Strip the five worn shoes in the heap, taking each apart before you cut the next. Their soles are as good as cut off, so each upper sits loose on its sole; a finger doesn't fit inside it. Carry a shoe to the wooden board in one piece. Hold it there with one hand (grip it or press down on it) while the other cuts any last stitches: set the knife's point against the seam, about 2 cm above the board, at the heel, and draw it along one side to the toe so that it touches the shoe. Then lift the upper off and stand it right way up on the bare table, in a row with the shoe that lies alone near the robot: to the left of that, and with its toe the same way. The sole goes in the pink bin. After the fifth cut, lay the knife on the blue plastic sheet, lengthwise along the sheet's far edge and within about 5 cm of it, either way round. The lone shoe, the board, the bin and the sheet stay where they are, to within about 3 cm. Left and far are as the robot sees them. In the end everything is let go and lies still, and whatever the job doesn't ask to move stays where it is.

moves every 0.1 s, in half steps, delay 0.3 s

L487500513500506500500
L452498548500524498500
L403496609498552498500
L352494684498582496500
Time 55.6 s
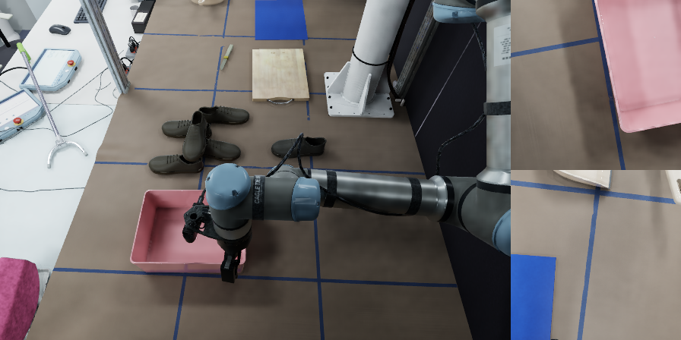C555 R513712740497600502494498600087 L488702324501600495521504598087

L370494666498574496500
L348494731500594496500
L388496681500572498500
L372498752502594496500
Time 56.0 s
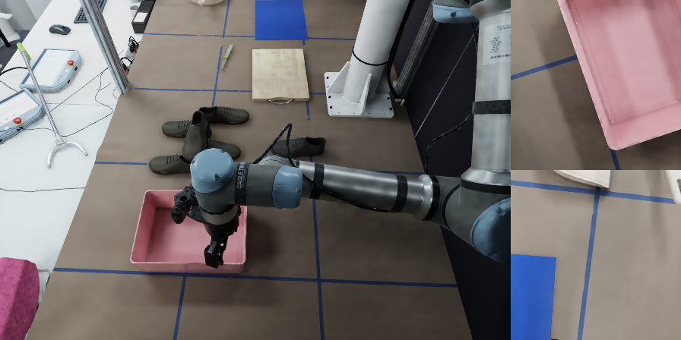C555 R513712740497600502494498600087 L476702338501600494542505590087

L405500699502574498500
L396500776504596496500
L425500718502574498500
L425498786504594496500
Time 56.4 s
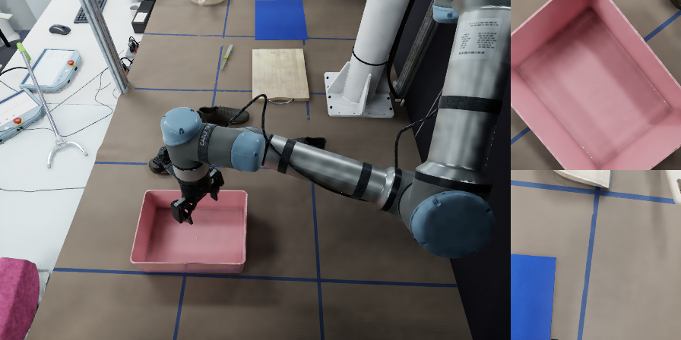C555 R513712740497600502494498600087 L461701363500600494571504571087

L448498724504572498500
L455494777506586497500
L471494711506564497500
L480492745506574497500
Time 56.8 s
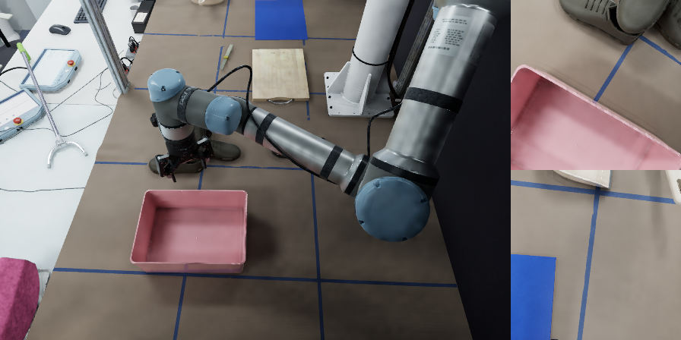C555 R513712740497600502494498600087 L451701393500600496591502542087

L490490744506572497500
L497492713506564499500
L502492656504546500500
L503496598504530500500
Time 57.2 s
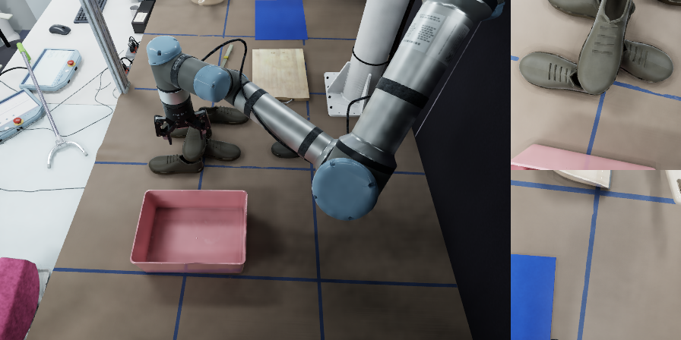C555 R513712740497600502494498600087 L448700421500600498599500513087

L503498554502516500500
L501498528500508500500
L501500514
L501500508
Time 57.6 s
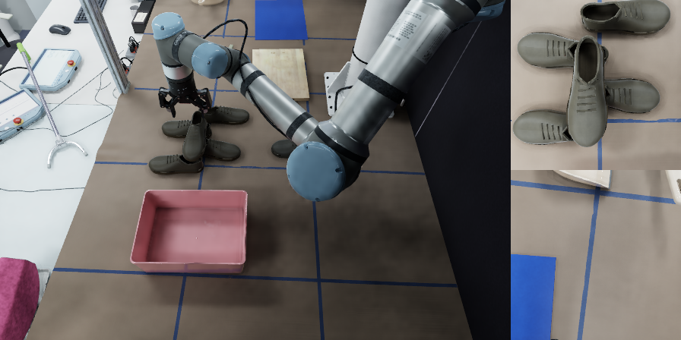C555 R513712740497600502494498600087 L448700439500600500600500494087

hold
hold
hold
hold
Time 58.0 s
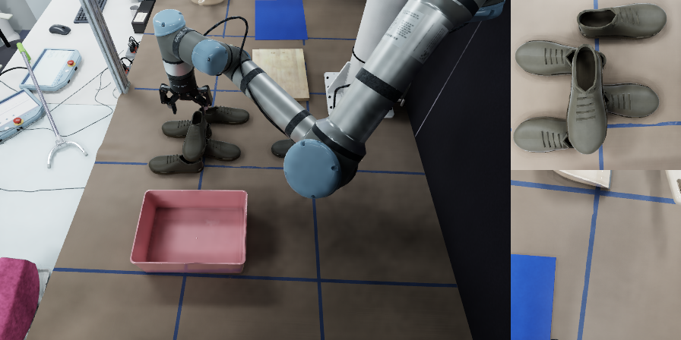C555 R513712740497600502494498600087 L448700441500600500600500493087

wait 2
L488532523
L469608581
L462682638
L467668627
L477664627
L490612587
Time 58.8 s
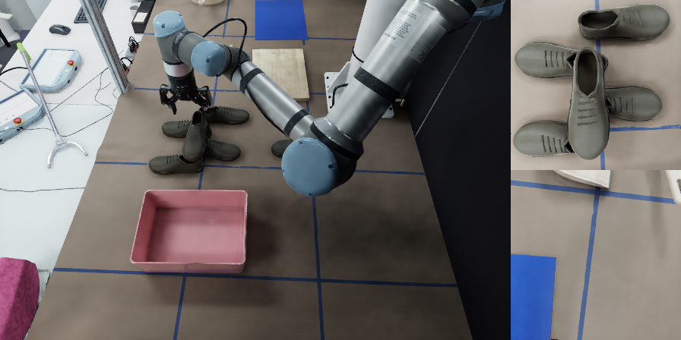C555 R513712740497600502494498600087 L446707446500600500600500493087

L495572557
L499540532
L499520516
L499510508
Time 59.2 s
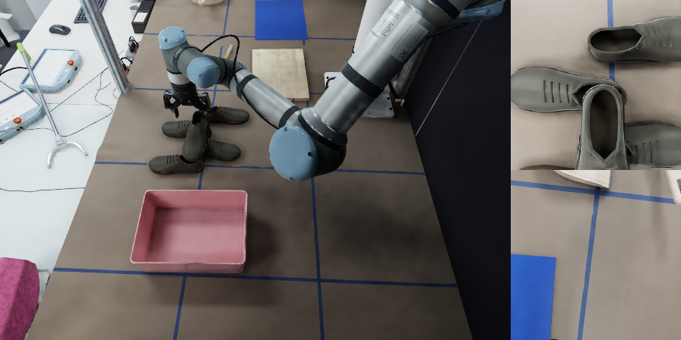C555 R513712740497600502494498600087 L443725460500600500600500493087

L501504506
hold
hold
hold
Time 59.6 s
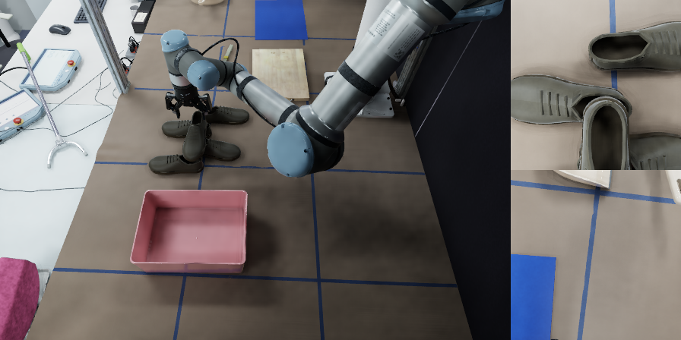C555 R513712740497600502494498600087 L443727461500600500600500493087

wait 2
L500510500500502500500
L500522500500504500500
L502534502500508500500
L502542500500508500500
L502546500500508500500
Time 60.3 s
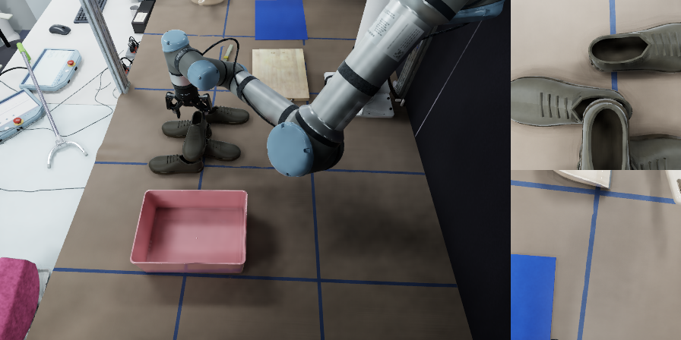C555 R513712740497600502494498600087 L443728462500600500600500492087

L502548498
L502550498
L502552496
L502552496
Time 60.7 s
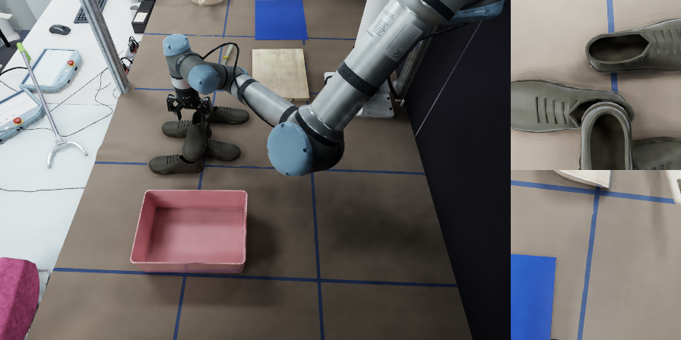C555 R513712740497600502494498600087 L443732463500600500599500489087

L502550496
L502542496
L500536496
L500530498
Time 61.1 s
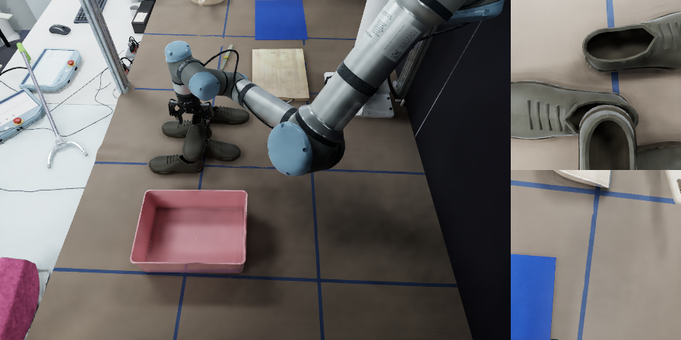C555 R513712740497600502494498600087 L443738463500600500599500488087

L500524498
L500518500
L500512500
L500508500
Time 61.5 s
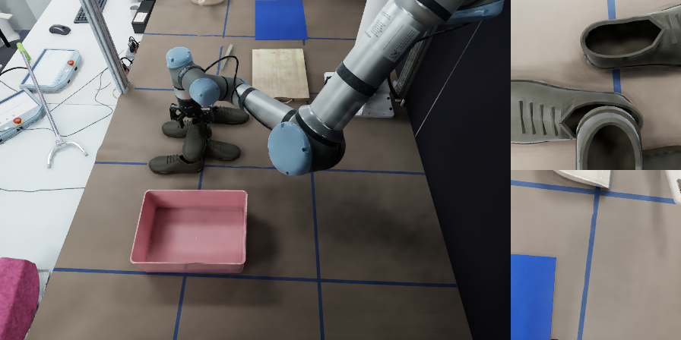C555 R513712740497600502494498600087 L443742462500600500599500488087

L500506500500500500460
L500504500500500500460
L500502500500500500460
hold
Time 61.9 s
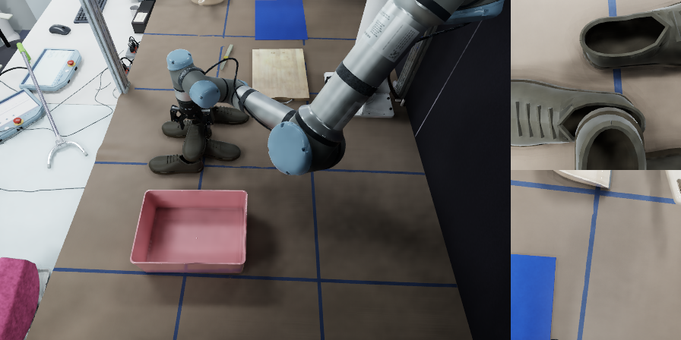C555 R513712740497600502494498600087 L443743462500600500599500488087

L500500498500500500460
L500500498500500500460
L500488498500500500460
L500476498500500500460
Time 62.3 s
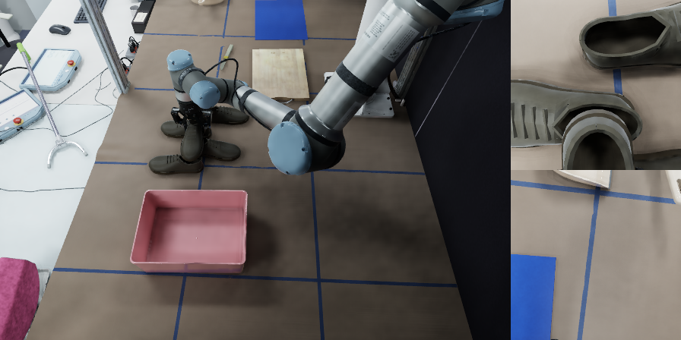C555 R513712740497600502494498600087 L443744462500600500599500488062

L500464498500500500460
L498454498
L498448496
L498448496
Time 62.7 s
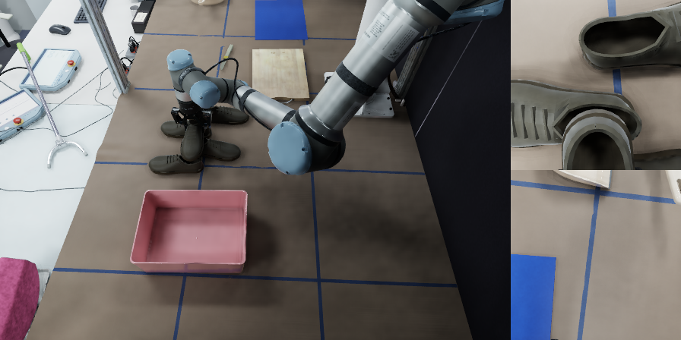C555 R513712740497600502494498600087 L444743463500600500599500488061

L500458496
L500470496
L500482496
L500490496
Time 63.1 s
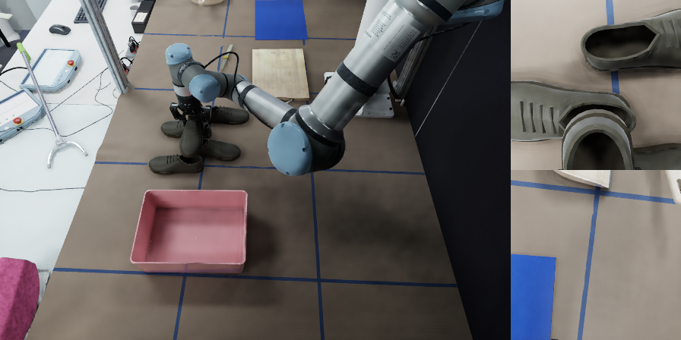C555 R513712740497600502494498600087 L443737462500600500599500488061

L498494496
L498496498
hold
hold
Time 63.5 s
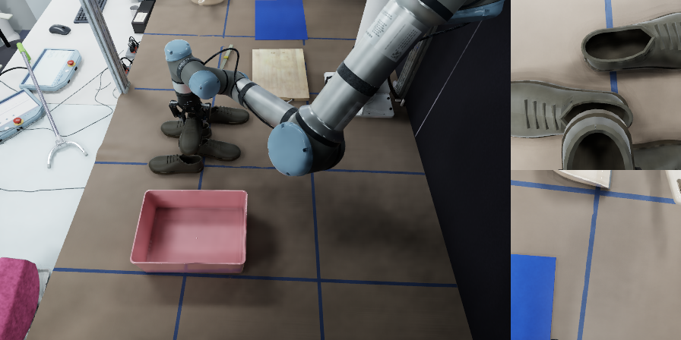C555 R513712740497600502494498600087 L443735462500600500599500488061

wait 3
L505502506500496500490
L514502519500490500490
L529502538500478500490
L548504564500466500490
L566504586500454500490
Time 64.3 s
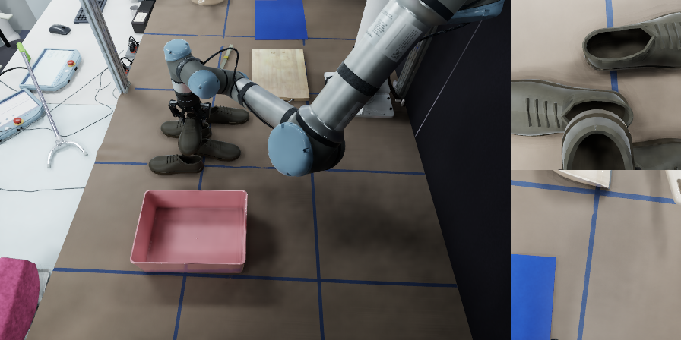C555 R513712740497600502494498600087 L443735462500600500599500489061

L582502603500444500490
L595500616500436500490
L603498621500432500490
L607496621500432500490
